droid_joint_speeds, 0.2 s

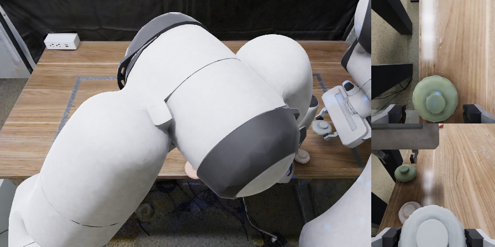R joints 7 23 -36 -134 52 119 -114, 411 -397 105, 0 57 -82, 100 0 0, 62. L joints -70 34 13 -121 -15 152 -90, 322 -221 57, 0 1 -100, 100 -1 0, 58. Camera -98 54 781, 62 -1 -79, -2 -100 0

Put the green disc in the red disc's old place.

[0.00, 0.00, 0.00, 0.00, 0.00, 0.00, 0.00, 0.74, 0.02, 0.07, -0.02, 0.03, -0.02, 0.04, 0.01, 0.26]
